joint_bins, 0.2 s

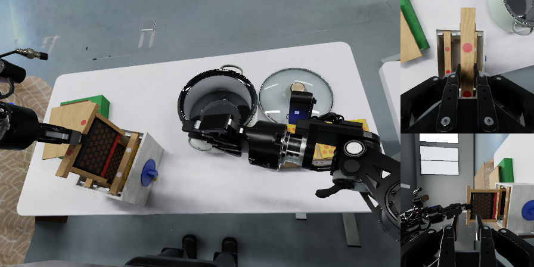R joints 48 -62 24 100 -22 41 17, 336 -92 338, 22 97 -12, -1 -12 -99, 30. L joints -147 41 46 -111 -3 -36 35, 324 174 306, 24 -12 -96, -15 -99 9, 21. Camera 166 -195 726, 38 20 -90, 10 -98 -18

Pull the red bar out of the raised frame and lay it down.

128 128 128 128 128 128 128 88 133 146 141 137 143 113 85 0
